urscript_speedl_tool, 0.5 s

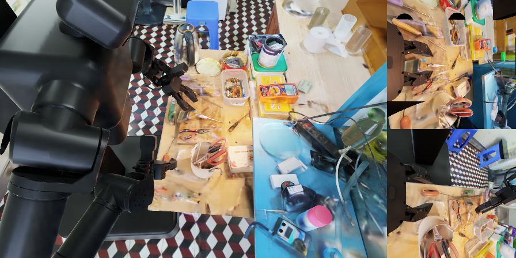R -125 835 359, 7 82 58, 100 -2 -9, 71. L 1 810 625, 63 76 -14, -22 1 -97, 50. Camera 929, 0 85 52, 100 0 0

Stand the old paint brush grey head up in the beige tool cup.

speedl(in_tool([-0.001, -0.002, 0.002, 0.01, 0.00, 0.01]), a=5) # right
rq_move(88) # right
speedl(in_tool([0.000, 0.002, -0.001, 0.00, 0.00, 0.00]), a=5) # left
rq_move(138) # left
